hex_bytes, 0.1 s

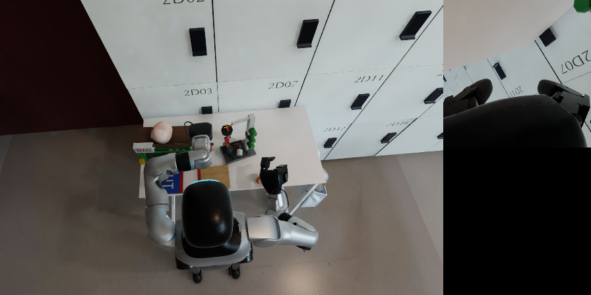R 197 956 415, 47 39 79, -61 -50 61, 56, tips -18 50 129, -19 116 126, -50 44 58. L -68 885 471, 16 98 -7, 9 5 99, 42, tips 11 57 124, 13 108 131, 46 41 54. Camera 1085, -2 89 46, 100 2 0

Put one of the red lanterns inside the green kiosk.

8008008008008008005768008008008008008008008008008128218297DF8177E27C7800800800800800800800800800
